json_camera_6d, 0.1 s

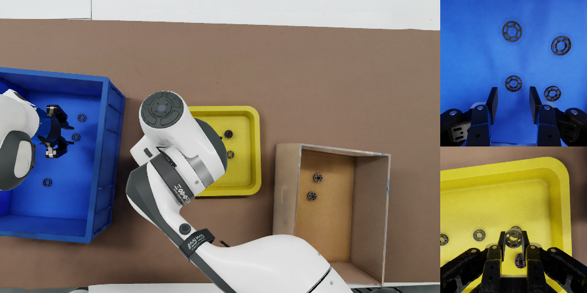R -114 28 778, -6 26 96, -99 -11 -3, 25. L -429 -31 803, -4 9 100, -3 -100 8, 40. Camera 862, 4 -8 -100
{"right": {"position": [-0.114, 0.028, 0.778], "rotation": [-0.096, 0.960, -0.262, -0.994, -0.108, -0.035], "gripper": 0.025}, "left": {"position": [-0.429, -0.031, 0.803], "rotation": [-0.999, 0.023, -0.041, -0.027, -0.996, 0.085], "gripper": 0.040}}

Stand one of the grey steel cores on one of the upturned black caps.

{"right": {"position": [-0.116, 0.018, 0.780], "rotation": [-0.107, 0.957, -0.271, -0.993, -0.118, -0.025], "gripper": 0.000}, "left": {"position": [-0.429, -0.031, 0.803], "rotation": [-0.999, 0.024, -0.041, -0.027, -0.996, 0.084], "gripper": 0.040}}
